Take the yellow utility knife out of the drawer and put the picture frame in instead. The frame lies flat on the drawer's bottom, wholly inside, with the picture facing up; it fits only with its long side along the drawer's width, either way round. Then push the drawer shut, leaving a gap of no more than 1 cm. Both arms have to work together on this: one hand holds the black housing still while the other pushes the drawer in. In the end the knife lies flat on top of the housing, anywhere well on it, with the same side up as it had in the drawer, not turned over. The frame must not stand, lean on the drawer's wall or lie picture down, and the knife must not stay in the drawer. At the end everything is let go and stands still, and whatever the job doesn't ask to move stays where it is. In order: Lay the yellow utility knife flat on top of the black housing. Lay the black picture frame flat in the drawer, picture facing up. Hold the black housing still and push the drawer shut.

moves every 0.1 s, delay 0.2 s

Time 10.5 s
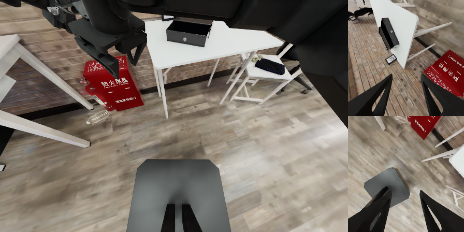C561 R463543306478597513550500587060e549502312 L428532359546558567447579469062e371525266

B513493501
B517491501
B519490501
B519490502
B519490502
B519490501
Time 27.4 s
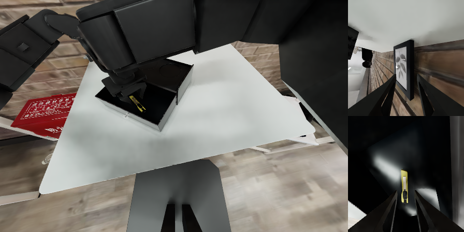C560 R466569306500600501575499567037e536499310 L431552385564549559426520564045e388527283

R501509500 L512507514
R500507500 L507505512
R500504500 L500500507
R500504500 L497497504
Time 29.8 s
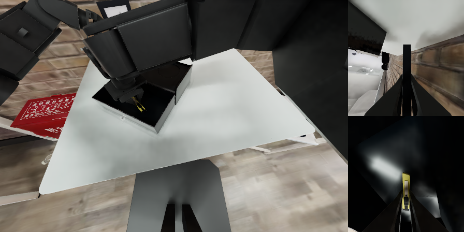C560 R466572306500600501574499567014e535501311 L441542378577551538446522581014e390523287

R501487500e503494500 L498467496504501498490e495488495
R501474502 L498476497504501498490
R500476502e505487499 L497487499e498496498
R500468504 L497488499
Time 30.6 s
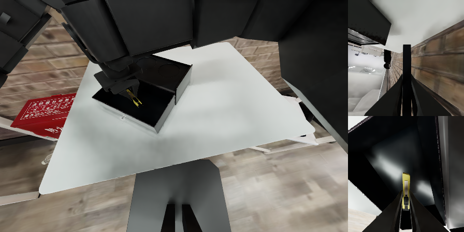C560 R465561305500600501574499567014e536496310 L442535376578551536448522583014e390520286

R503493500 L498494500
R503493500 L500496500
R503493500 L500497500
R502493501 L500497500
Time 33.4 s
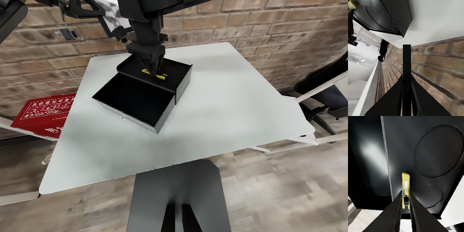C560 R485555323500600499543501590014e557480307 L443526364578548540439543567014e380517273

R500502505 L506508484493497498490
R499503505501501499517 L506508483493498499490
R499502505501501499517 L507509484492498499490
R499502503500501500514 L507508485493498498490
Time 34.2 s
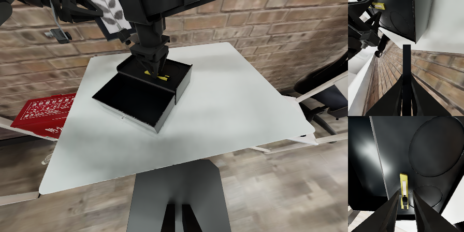C560 R485555324500600500544500590029e558478306 L446525354577548541437558551014e375516265

R523476488505497514500 L507507484493498499490
R534483482504496516500 L506506485494498498490
R533484480505495516500 L506505485494498498490
R530484478506494516500e565512488 L506505485494497499490
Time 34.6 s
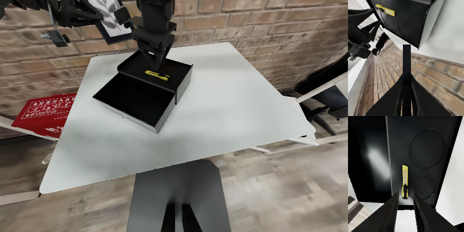C560 R491546323484599506542501591029e571474302 L447526348577549540437565543014e374515261

R530484478506495516500e564516485 L506503485494497499490
R529486477504495517500 L506501484494498498490
R531493477504494515500 L506500485495497498490
R530493478504495516500 L506500486496497498490
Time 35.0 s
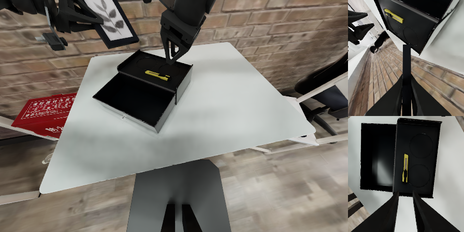C560 R502537317459590516535499594029e597478294 L449527343577550539437571531014e372514258

R530491478504496516500 L507499485496498498490
R530491479505496516500 L506499485495497498490
R529491479505495516500 L506500485495497498490
R520497485502497510500e533524478 L506499485496497499490
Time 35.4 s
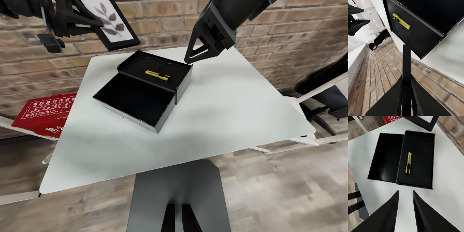C560 R511533311441578519530499596029e614484286 L451527338577550540439576523014e371514255

R510502492499500503500e514515492 L506500485495497499490
R500502494 L507500485496498498490
R499502494 L506501486496498498490
R499503494 L504502485495497498490
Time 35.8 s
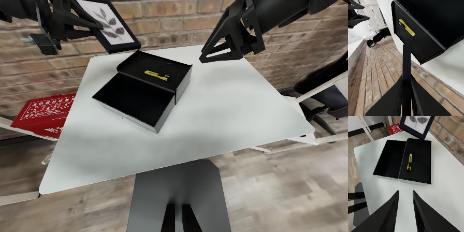C560 R517531309434572520528499596029e624490279 L453527333577550540441579514014e370513252

R499503494 L505502486495497498490
R500502495 L506502485495497499490
R500501497 L506502486495497499490
L506501485496497498490e498504495
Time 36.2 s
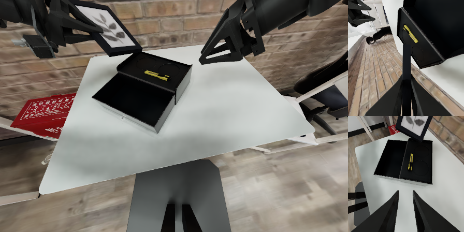C560 R516532308434572519527500596029e624490279 L454528328576551540443582503014e369513250

L505502486496497498490e498504494
L506506485494497498490
L505511485493497499490
L505508485494497498490
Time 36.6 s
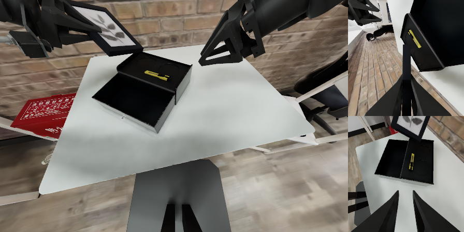C560 R516532307433572519527500596029e624490279 L456527323576551541447584494014e369513248

L505508485493497498490
L505509485494497499490
L506509486494497498490
L505509485494497498490
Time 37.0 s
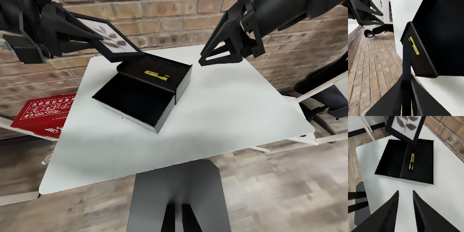C560 R516532307433572519527500596029e624490279 L458528317576551541451586485014e368513245

L505510485493496498490
L505509485493497499490
L505510486494497499490
L505508486494497498490
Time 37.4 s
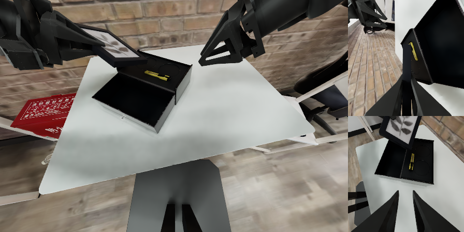C560 R516532307433572519527500596029e624490279 L460529312575552541455586475014e368512243

L505509485494497498490
L505510486493497498490
L506511485493497498490
L505512485493496499490
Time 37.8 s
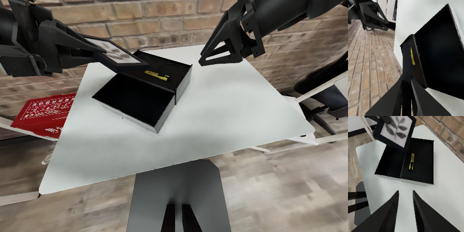C560 R516532307433572519527500596029e624490279 L462530307576551541460585466014e367512241

L505512484492497498490
L505513484492497498490
L505513485492497499490
L505513485492498499490
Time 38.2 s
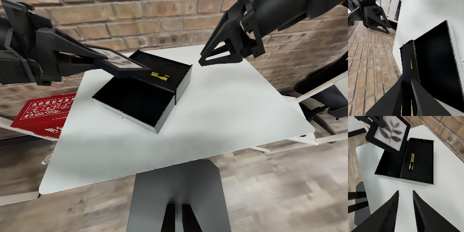C560 R516532307433572519527500596029e624490279 L464531302575551542466584458014e367512239

L505511487494498498490
L503511489494498499490
L502511491495499500490
L503510493496499500490
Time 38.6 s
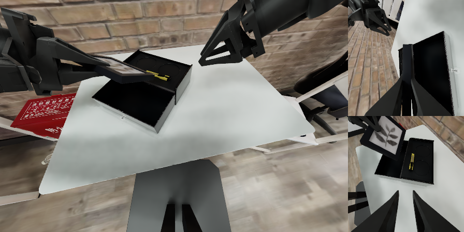C560 R516532307433572519527500596029e624490279 L466532297575551542471582451014e367511237

L502510492495499500490
L503511490494499499490
L503510491494498499490
L502510493495499500490
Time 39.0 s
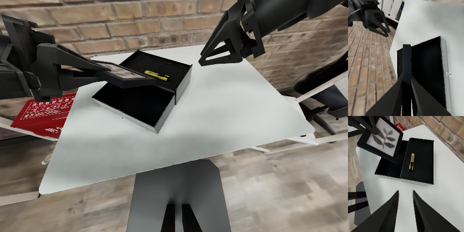C560 R516532307433572519527500596029e624490279 L467533295575551542473581449014e367511236

L501509496497501500490
L500508498
L499508499
L499507500
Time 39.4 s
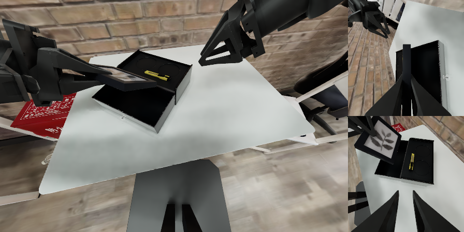C560 R516532307433572519527500596029e624490279 L468533294575552541474580447014e367511235

L499507499
L499505500
L500503500
hold
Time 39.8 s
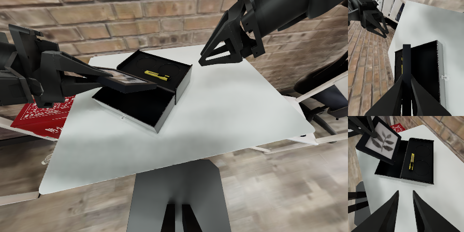C560 R516532307433572519527500596029e624490279 L467535293575553540473579445014e367511235

hold
hold
L502514504496500502490
L503528508493501503490
L505521505494502501490
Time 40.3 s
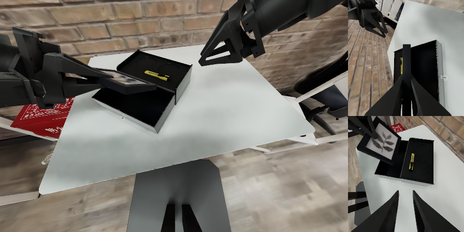C560 R516532307433572519527500596029e624490279 L467537294574554540473578444014e367511237

L504517507495501500490
L503517510496500501490
L503516509496500500490
L504512508
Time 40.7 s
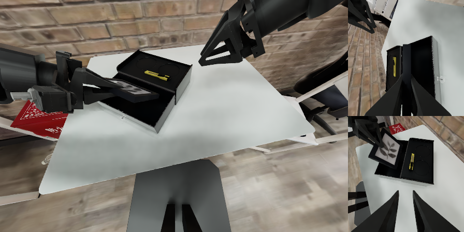C560 R516532307433572519527500596029e624490279 L468546296573559534470573439014e367513242

L502511508
L503511506
L504506505
L503505505
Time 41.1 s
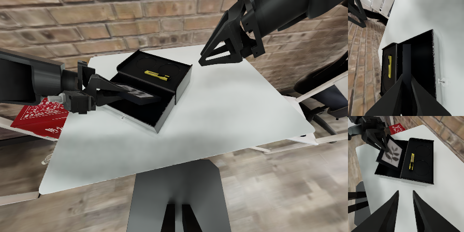C560 R516532307433572519527500596029e624490279 L469551298573559534469573439014e368515245

L503504507
L503504506
L504504507
L504504508
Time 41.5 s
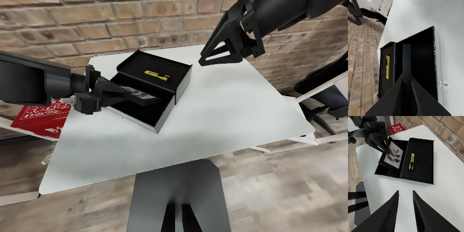C560 R516532307433572519527500596029e624490279 L470553299573559534469572438014e369516247

L504504507
L502501505
L501500503
L501499503
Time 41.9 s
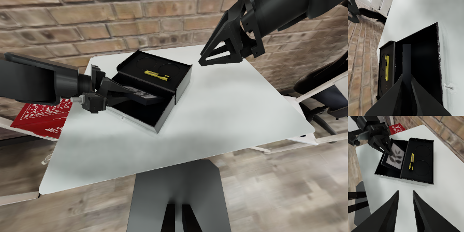C560 R516532307433572519527500596029e624490279 L471555301573559533469572438014e369518249

L501499503
L501499503
L501499502
hold
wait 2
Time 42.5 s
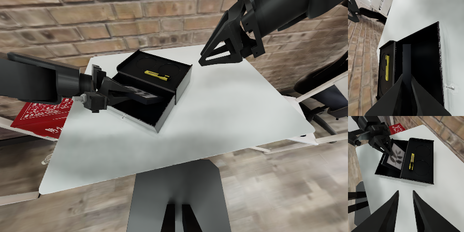C560 R516532307433572519527500596029e623490280 L471555301573559533470572438014e369518250

R499501502503495497500 L500501502499501501514
R498503504505489494500 L501503503498502501509
R497504509506488493500 L502500504497501502517
R496504514506489494500 L502499504495500503509
R497505513505489493500 L502495504496501503512
R498506514505489492500 L500496503495500502507
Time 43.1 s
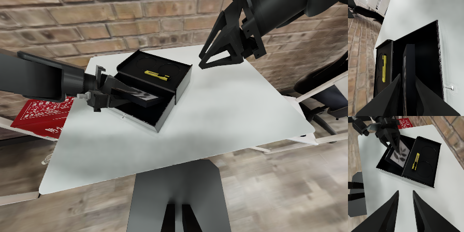C560 R515533306437576512507489599029e621490282 L472556302572563529467568434031e370518253

R496506515505489493500 L499497501495500503508
R497505515505489493500e486501515 L498498501495500504505
R497506514505489493500 L499497500495500503504
R495504513505489494500 L498498499495500503500
